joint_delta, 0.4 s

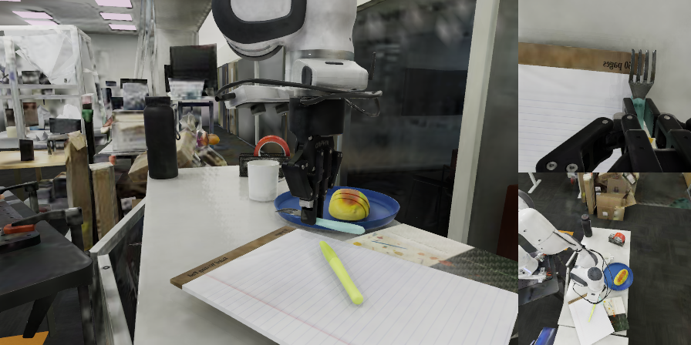R joints -37 33 -5 -118 5 150 34, 431 -397 68, -1 2 -100, 99 16 -1, 16. Camera 34 -698 238, 68 70 -22, 72 -70 0

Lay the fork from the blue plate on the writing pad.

R483447469419523531533484
